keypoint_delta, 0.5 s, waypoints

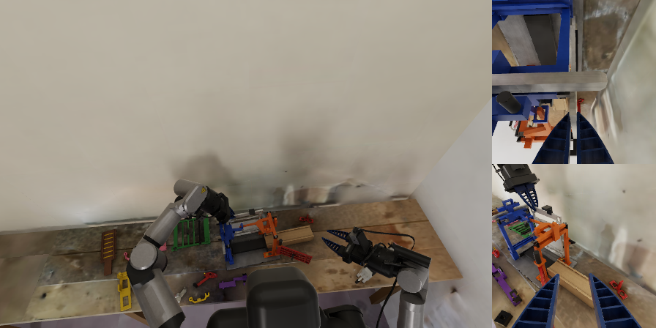R 286 933 420, -73 32 61, 64 0 77, 34. L -82 989 548, 49 86 11, -20 -1 98, 6. Camera 1203, -2 76 65, 100 3 0

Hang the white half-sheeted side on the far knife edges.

R500500500497500497503500503 L499503496499500494497500506
